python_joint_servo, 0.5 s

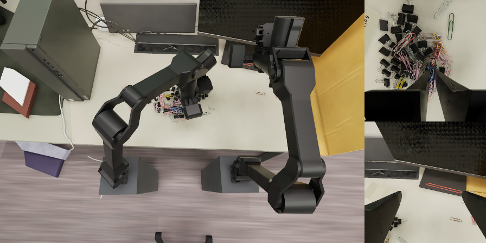R joints -1 70 73 -44 0 -1, 352 -236 268, 75 -1 -66, 0 -100 0, 86. L joints -44 112 92 -68 0 32, 271 -33 82, 3 -3 -100, -97 -23 -3, 6. Camera -46 -4 772, 32 -1 -95, -1 -100 1
right.servo_j([-0.023, 1.223, 1.280, -0.773, -0.008, -0.014])
right.gripper.move(0.086)
left.servo_j([-0.776, 1.950, 1.601, -1.180, -0.003, 0.561])
left.gripper.move(0.006)

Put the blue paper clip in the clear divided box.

left.servo_j([-0.639, 2.415, 2.308, -1.247, 0.000, 0.496])
left.gripper.move(0.000)
